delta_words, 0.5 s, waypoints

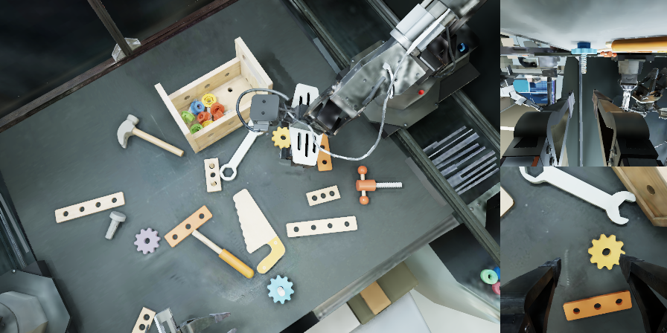R 66 641 211, -35 93 3, 10 1 100, 60. L -45 633 -144, 88 17 44, -45 1 90, 22. Camera 713, -1 97 23, 100 1 0

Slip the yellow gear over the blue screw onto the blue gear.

R right 5 down 26 away 23 cw 5 open 1 L tipaway 0 open 2
